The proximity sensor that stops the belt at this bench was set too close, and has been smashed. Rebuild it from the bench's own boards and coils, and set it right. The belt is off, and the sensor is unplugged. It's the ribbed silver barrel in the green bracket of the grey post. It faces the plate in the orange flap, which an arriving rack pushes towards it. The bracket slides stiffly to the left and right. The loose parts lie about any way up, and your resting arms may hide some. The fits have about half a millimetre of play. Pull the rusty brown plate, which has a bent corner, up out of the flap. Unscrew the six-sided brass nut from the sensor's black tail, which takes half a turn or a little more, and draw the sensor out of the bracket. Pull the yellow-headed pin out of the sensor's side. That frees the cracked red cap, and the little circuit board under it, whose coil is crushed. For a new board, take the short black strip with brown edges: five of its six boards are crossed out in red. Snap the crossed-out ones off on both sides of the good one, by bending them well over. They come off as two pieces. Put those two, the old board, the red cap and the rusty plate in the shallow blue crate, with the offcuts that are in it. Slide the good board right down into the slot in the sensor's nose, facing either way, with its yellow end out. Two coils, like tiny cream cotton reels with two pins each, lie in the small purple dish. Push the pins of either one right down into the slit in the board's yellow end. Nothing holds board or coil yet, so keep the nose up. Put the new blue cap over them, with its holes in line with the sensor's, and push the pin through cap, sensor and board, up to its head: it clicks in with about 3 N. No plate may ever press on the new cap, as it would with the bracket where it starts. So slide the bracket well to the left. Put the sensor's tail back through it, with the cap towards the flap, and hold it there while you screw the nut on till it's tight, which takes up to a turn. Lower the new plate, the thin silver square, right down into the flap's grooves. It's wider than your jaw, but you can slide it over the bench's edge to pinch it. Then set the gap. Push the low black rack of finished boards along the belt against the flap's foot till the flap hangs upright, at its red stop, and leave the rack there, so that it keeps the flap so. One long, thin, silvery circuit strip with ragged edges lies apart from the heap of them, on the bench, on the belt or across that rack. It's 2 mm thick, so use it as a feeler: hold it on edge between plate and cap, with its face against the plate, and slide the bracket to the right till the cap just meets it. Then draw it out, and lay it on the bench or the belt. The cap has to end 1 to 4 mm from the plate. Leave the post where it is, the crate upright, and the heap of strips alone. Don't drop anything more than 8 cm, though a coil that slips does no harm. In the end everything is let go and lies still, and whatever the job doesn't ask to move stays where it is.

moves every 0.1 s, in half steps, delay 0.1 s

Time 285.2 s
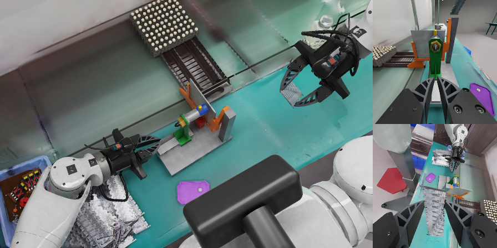C569 R565695340452584475434483573040e640621297 L487739332576542549554501416016e425677229

R509632487524488465490
R506630485523488467490
R505630487525488468490e483528559
R505630487523488467490
